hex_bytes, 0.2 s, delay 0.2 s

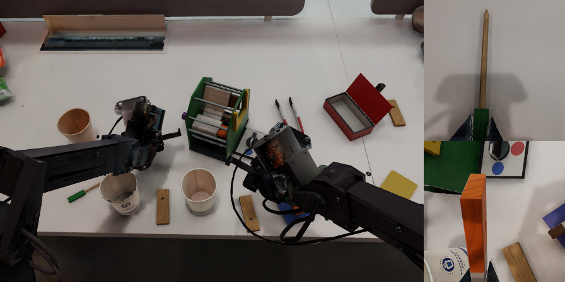R 61 607 334, -28 79 54, 84 47 -25, 8. L -188 695 494, -18 71 68, 97 0 25, 11. Camera 711, -3 82 57, 100 4 0

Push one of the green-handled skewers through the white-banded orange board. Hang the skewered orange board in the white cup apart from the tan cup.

8157B281B88D857746FFF86C7D26F87C1803833FFF
